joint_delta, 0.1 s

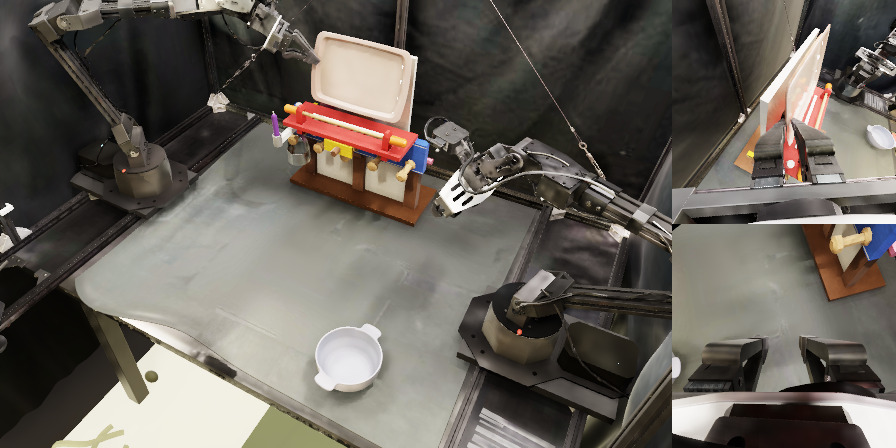R joints -18 -55 51 0 58 -1, 64 -266 214, 18 55 -82, 96 -28 2, 29. L joints 42 -21 21 -33 34 25, 238 109 345, 31 -82 -47, -87 -45 21, 6. Camera -682 -461 855, 64 36 -68, 49 -87 0

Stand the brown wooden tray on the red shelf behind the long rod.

R500500500500500500501 L503496517479490528494
